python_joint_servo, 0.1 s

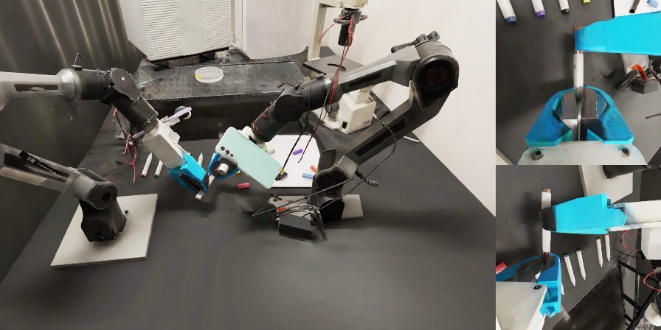R joints 69 57 -23 4 24 40, 118 4 54, 23 59 -78, 35 69 63, 9. L joints -39 57 -31 -34 58 129, 54 39 62, -11 -53 -84, -32 -79 53, 10. Camera -499 -22 569, 78 -8 -62, -11 -99 -1
right.servo_j([1.203, 0.993, -0.397, 0.073, 0.418, 0.691])
right.gripper.move(0.009)
left.servo_j([-0.678, 0.999, -0.548, -0.596, 1.013, 2.245])
left.gripper.move(0.010)

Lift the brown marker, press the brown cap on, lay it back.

right.servo_j([1.225, 0.988, -0.396, 0.090, 0.398, 0.659])
right.gripper.move(0.000)
left.servo_j([-0.682, 1.005, -0.556, -0.582, 0.987, 2.247])
left.gripper.move(0.000)
